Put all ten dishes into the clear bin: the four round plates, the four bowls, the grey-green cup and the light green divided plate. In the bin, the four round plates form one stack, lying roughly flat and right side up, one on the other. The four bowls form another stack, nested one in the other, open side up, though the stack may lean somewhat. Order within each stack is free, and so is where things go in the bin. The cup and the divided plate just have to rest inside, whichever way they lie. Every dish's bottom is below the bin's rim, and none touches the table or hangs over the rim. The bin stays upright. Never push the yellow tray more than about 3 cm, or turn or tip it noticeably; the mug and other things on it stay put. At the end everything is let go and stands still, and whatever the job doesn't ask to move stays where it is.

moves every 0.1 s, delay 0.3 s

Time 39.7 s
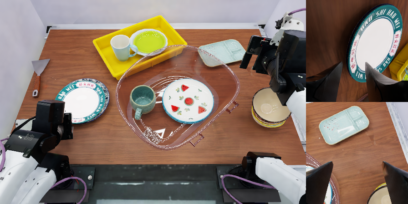C559 R586627368518542589598502479087 L421670330468576557502440580039

L502508508503501499500
L502505502
L501506499
L501507498500501500460
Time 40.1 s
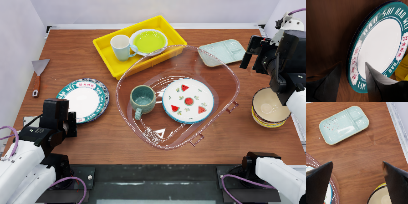C559 R586627368518542589598502479087 L421674335469575559503439579039

L501507498500501500460
L501504499501500500474
L500506495499500500483
L500506495498500500483
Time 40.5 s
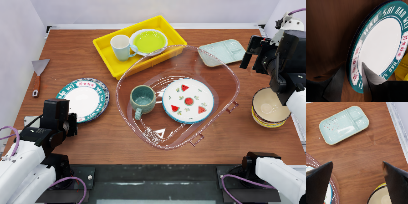C559 R586627368518542589598502479087 L422674336469574560504438578018

L499505495498500500483
L500491498
L500477500
L500459505
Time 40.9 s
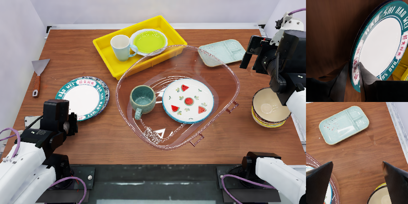C559 R586627368518542589598502479087 L422674336470573561503437577018

L501444510
L500437514499500500485
L500437516499500500487
L499436518501500500488
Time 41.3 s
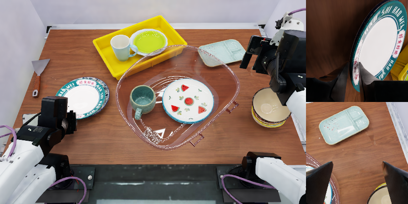C559 R586627368518542589598502479087 L422667336470574560504438579014

L500430524505499500488
L500441523508499499488
L499453521511498499490
L499463519513498499490
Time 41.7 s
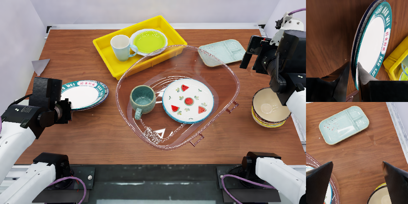C559 R586627368518542589598502479087 L422656337470580551506448585013

L499465520515498498490
L499465520515498498490
L499465520515497498490
L499466521515497498490
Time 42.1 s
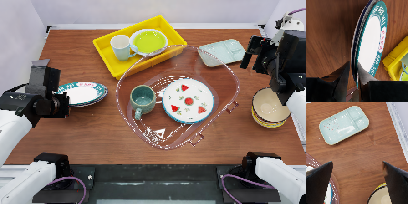C559 R586627368518542589598502479087 L422653338469582549507451587013

L500468522515498499490
L500471522514498498490
L500477520513498499490
L500485517510498499490
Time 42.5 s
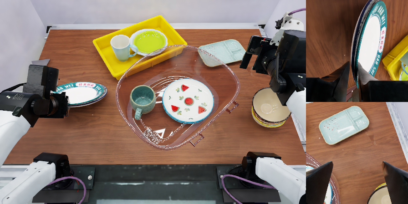C559 R586627368518542589598502479087 L422650338470581550507449586013

L501491514508498499490
L500494511506499499490
L500495508504499500490
L500497506503499500490
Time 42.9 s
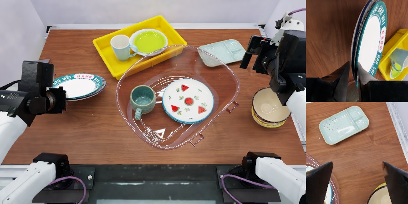C559 R586627368518542589598502479087 L422645341470578555506444582013

L499499503
hold
hold
L500502499
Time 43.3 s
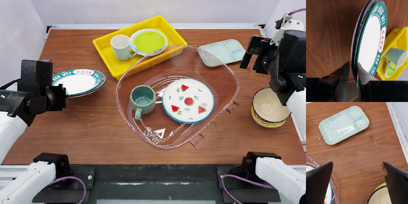C559 R586627368518542589598502479087 L422644343470576558505440580013

L500502499
L500502499
L500502499
L500502499
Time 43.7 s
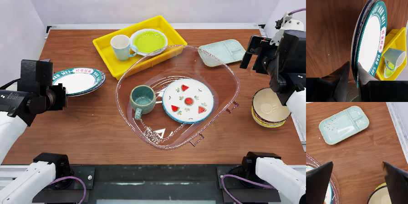C559 R586627368518542589598502479087 L422644343470575559504440580013

L501502499
L501502499
L500502499
L499502499
hold
L503484499
L504466500
L517443501499506500490
L529426503499511500490
L546427500498518500490
L556437495495523501490
L561456486491525503490
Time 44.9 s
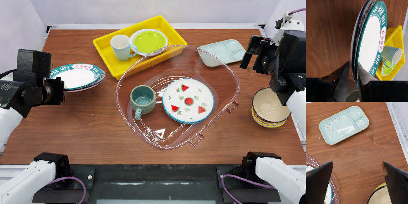C559 R586627368518542589598502479087 L426630345471575560508439579013

L562469479488525505490
L563483475488524507490
L564490474489523508490
L564503477491521508490
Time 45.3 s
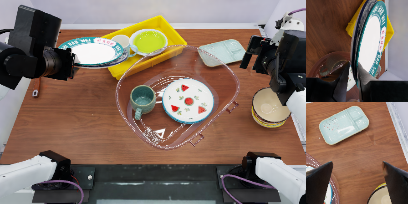C559 R586627368518542589598502479087 L448609348491574567529437572013

L564513481493519508490
L561527488494514508490
L560534494496511508490
L561539503499508506490
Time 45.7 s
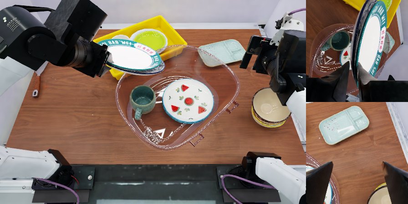C559 R586627368518542589598502479087 L474607342506578562551444566013

L562539509501507504490
L558544513503505501490
L552550515503504501490
L535552512503501501490
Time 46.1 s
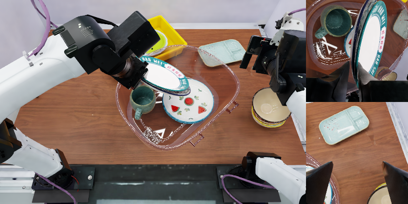C559 R586627368518542589598502479087 L495621340508583555564454561013

L519554508503500502490
L500551497502499503490
L489546488502499503490
L485543482502499503490
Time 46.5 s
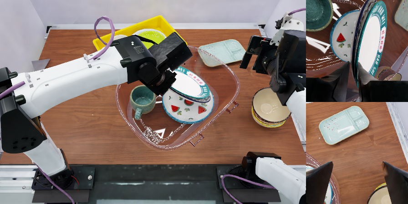C559 R586627368518542589598502479087 L511637345512582556565451558013

L482540482502499502490
L477544480501499504490
L473553477499500507490
L470561474497501510490
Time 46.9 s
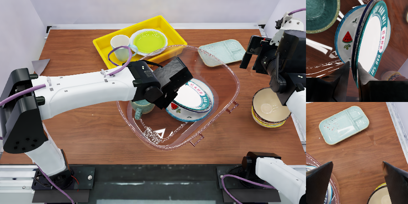C559 R586627368518542589598502479087 L512649342514580558563447557013

L467567472495502512490
L465565473494503514490
L464562473493504516490
L464553475492505518490
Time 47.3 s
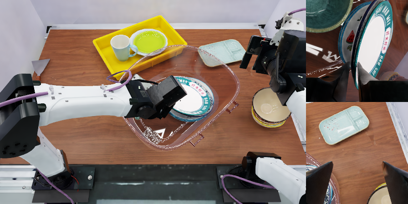C559 R586627368518542589598502479087 L512659339518576563557440556013

L463548475490505520490
L462545475489506522517
L462545475489506522517
L462545475489506522515
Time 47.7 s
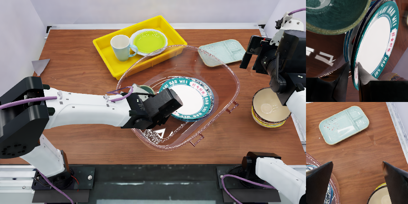C559 R586627368518542589598502479087 L512663338521572566552435555013

L462543475489506522500
L465537477490505520500
L468532479491505519500
L470529482491504518500
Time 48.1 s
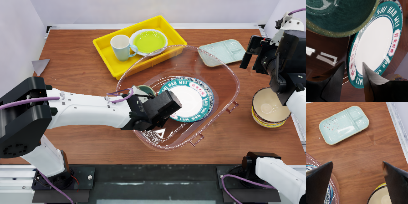C559 R586627368518542589598502479087 L511666338520574565554437556029

L473510483492502516500
L474496480492502516500
L482467486493501515500
L490441492493501514500
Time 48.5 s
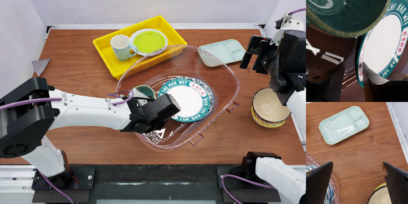C559 R586627368518542589598502479087 L510668336519575563557439555029

L491445495495500511500
L488461497497500508500
L477489492496500510500
L476499492496500510500
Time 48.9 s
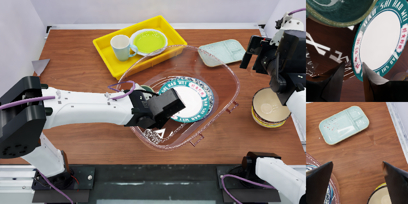C559 R586627368518542589598502479087 L511660335516578560562445556029

L482496495497499507500
L485494496498499506500
L487493497499499505500
L491492498
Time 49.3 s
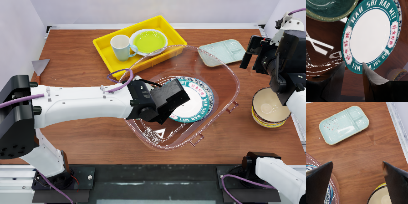C559 R586627368518542589598502479087 L510655334513580558564448557029

L494492500
L496495501
L498499501
L499501501
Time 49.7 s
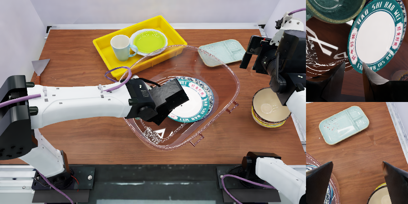C559 R586627368518542589598502479087 L508653333510581557566451557029

hold
L501501502
L501501502
L501501502
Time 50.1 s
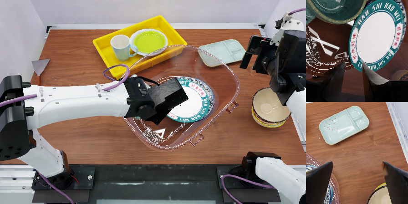C559 R586627368518542589598502479087 L507653333509582557567452557029

L501501502
L501501502
L501501502
hold
hold
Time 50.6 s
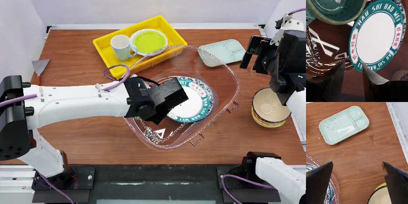C559 R586627368518542589598502479087 L507653333509581557566452557029

R501510513499504503500 L495483502
R502519526497508507500 L488464504
R503529536494517515487 L464450509501506503500
R504529540494525521487 L440444514503511506500
R506521538495532525478 L418449515503522512500
